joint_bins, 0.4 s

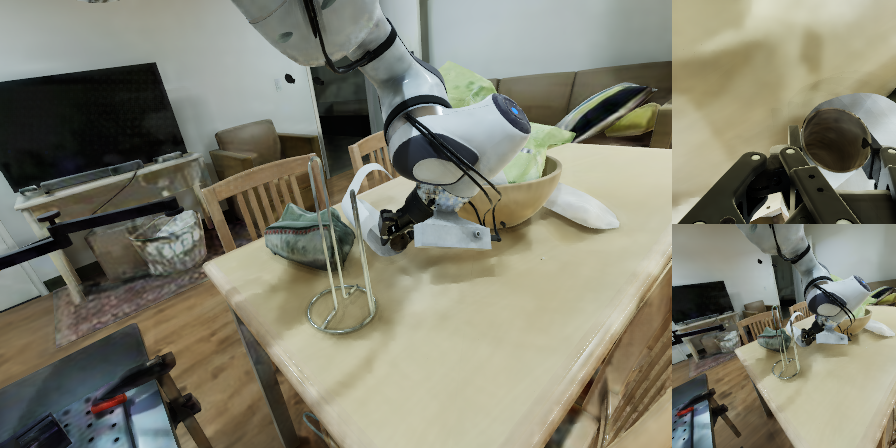R joints -19 54 14 -86 36 125 -94, 680 45 49, -1 66 -75, -85 39 35, 44. Camera 237 -379 396, 52 74 -43, 76 -63 -16

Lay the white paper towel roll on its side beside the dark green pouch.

130 133 129 132 128 130 128 11
